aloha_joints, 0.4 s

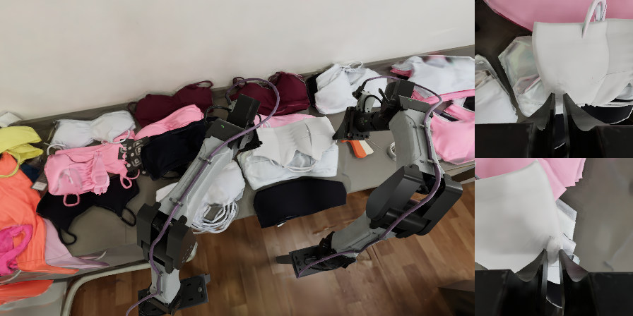R joints -33 103 91 -59 -30 -16, 354 -392 155, 51 26 -82, -12 -92 -36, 12. L joints -40 119 112 -47 1 -39, 384 -101 164, 44 -39 -81, -10 -92 38, 8. Camera 51 31 802, 42 -10 -90, -22 -97 0
[-0.696, 2.077, 1.958, -0.824, 0.013, -0.687, 0.10, -0.583, 1.800, 1.591, -1.029, -0.522, -0.274, 0.14]

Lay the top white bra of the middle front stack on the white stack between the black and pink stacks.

[-0.684, 2.116, 1.913, -0.770, 0.016, -0.668, 0.00, -0.592, 1.812, 1.541, -0.969, -0.504, -0.282, 0.00]
